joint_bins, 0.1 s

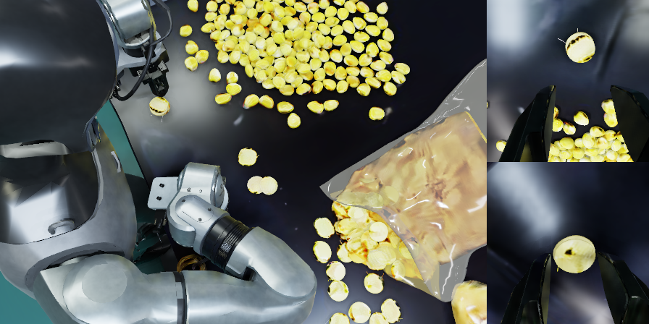R joints -82 -32 99 -42 -20 62 71, 139 -35 17, 0 -1 -100, 54 84 -1, 35. L joints -88 111 -88 -44 16 -39 -63, 130 196 96, 0 0 -100, -12 99 0, 42. Camera 134 -186 704, 12 30 -95, 92 -38 0

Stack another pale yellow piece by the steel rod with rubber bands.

128 128 128 128 128 128 128 130 128 128 128 128 128 128 128 130
